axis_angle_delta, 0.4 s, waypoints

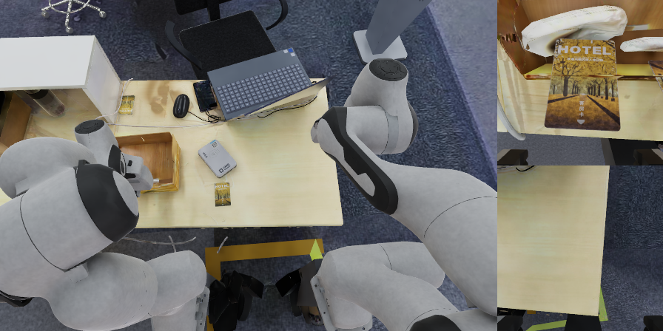R 330 -249 300, -2 1 -100, 1 -100 -1, 78. L 297 401 113, -30 3 -95, -2 -100 -2, 68. Camera -45 35 1057, 40 -3 -92, -8 -100 0

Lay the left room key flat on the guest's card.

left position: 1.4 0.3 -1.9; rotation: -0.54 0.14 -0.83 1.9; gripper: 6.9
